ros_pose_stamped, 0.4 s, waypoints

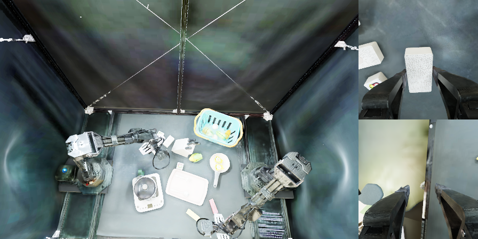R -294 -172 108, -40 40 -82, 91 8 -40, 36. L 165 144 59, 1 1 -100, -66 76 0, 36. Camera -212 12 1258, 43 -1 -90, 3 -100 3
right_pose: {position: {x: -0.2939, y: -0.1725, z: 0.1075}, orientation: {x: -0.678, y: -0.673, z: -0.001, w: 0.297}}
right_gripper: {position: 0.0363}
left_pose: {position: {x: 0.1648, y: 0.1439, z: 0.0588}, orientation: {x: -0.350, y: 0.937, z: 0.001, w: 0.005}}
left_gripper: {position: 0.0360}

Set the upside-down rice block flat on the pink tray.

right_pose: {position: {x: -0.2938, y: -0.1726, z: 0.1073}, orientation: {x: -0.678, y: -0.673, z: -0.001, w: 0.296}}
right_gripper: {position: 0.0355}
left_pose: {position: {x: 0.0929, y: 0.0777, z: 0.0766}, orientation: {x: -0.430, y: 0.903, z: 0.009, w: 0.009}}
left_gripper: {position: 0.0250}
